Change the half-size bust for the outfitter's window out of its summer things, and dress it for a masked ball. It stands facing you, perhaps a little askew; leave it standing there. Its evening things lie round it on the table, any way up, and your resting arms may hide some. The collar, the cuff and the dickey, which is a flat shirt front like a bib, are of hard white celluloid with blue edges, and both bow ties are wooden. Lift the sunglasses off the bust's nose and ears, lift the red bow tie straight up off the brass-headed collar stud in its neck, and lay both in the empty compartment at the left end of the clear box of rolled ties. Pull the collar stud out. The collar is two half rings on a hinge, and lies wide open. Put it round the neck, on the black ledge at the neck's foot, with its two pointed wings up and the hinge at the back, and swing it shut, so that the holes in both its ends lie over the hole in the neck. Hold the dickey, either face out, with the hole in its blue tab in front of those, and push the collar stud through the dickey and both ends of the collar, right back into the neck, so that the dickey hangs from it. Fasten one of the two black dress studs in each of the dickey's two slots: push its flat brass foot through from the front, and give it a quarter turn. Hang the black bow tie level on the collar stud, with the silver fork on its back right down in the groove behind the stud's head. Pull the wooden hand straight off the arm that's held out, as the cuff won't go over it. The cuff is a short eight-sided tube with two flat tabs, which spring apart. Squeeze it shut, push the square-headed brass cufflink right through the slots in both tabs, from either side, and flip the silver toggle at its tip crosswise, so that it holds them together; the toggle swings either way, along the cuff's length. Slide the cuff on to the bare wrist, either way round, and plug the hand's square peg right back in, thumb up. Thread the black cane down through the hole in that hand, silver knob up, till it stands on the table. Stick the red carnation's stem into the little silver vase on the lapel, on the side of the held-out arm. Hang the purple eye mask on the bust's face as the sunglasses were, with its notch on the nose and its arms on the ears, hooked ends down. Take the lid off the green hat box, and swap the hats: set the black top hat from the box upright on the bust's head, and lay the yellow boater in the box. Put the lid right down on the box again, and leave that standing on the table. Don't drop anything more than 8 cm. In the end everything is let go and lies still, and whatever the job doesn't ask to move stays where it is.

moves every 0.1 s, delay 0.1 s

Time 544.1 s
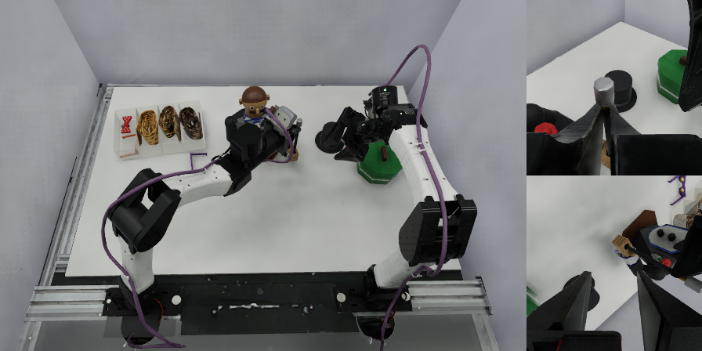C560 R552692381456579542423443527053 L531684394573497568568500427008

L500517503
L499515503
L499521503
L499526503
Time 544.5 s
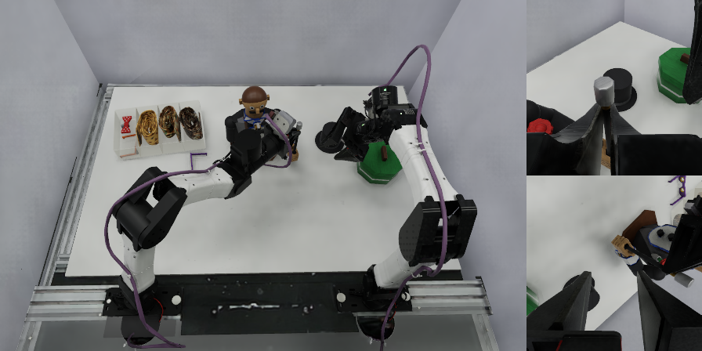C560 R552692381456579542423443527053 L531687394573494568568500427008

L499531502
L498537502497500504493
L498542502495500505493
L498547502494500506493
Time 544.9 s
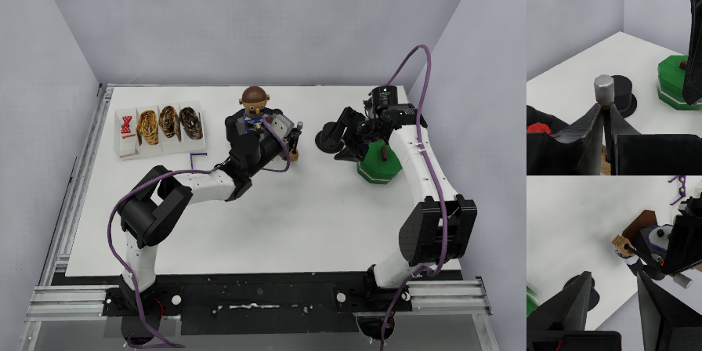C560 R552692381456579542423443527053 L532687395573487567568501427008

L498551502493499508493
L497553502491499509493
L497556502490499510493
L497559502488499512493
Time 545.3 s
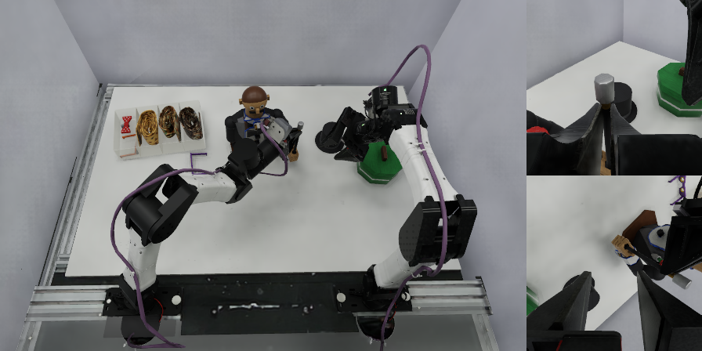C560 R552692381456579542423443527053 L532687395572481566568501426008

L497562502487499513493
L497565502486499514493
L497567502486499514493
L497566502486499514493
